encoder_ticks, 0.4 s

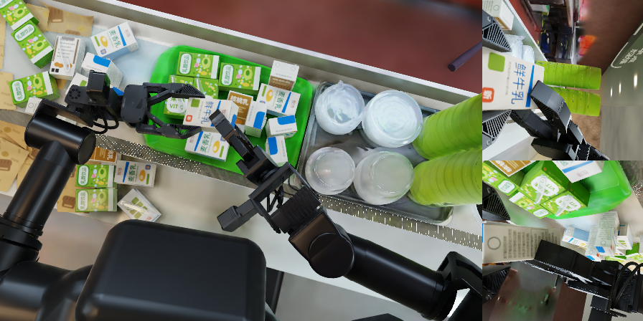R joints -27 -55 79 -134 70 25 19, 341 41 323, 60 72 -35, 4 41 91, 53. L joints 9 27 -4 -97 26 -5 -74, 347 90 313, 16 -99 -1, -98 -16 7, 65. Camera 165 -42 1144, 12 3 -99, 25 -97 0
1742,1419,2951,520,2849,2328,2270,53,2146,2354,2007,940,2345,1994,1205,65

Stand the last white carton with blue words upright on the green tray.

1744,1421,2951,521,2852,2332,2268,29,2146,2354,2008,940,2345,1993,1204,55
